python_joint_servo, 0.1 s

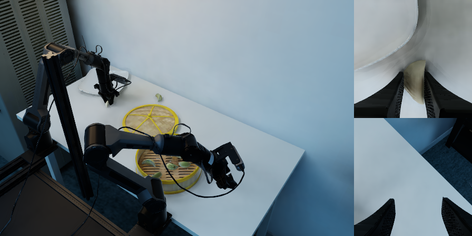R joints -43 53 -28 1 30 -2, 186 -459 164, 48 -42 -77, -66 -75 1, 57. L joints 4 120 -75 -5 47 3, 391 315 13, 5 0 -100, 6 -100 0, 24. Camera -473 -721 978, 63 45 -63, 58 -81 0
right.servo_j([-0.757, 0.928, -0.495, 0.011, 0.524, -0.041])
right.gripper.move(0.057)
left.servo_j([0.075, 2.089, -1.311, -0.079, 0.819, 0.050])
left.gripper.move(0.024)

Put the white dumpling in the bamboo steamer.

left.servo_j([0.074, 2.066, -1.295, -0.075, 0.807, 0.047])
left.gripper.move(0.000)
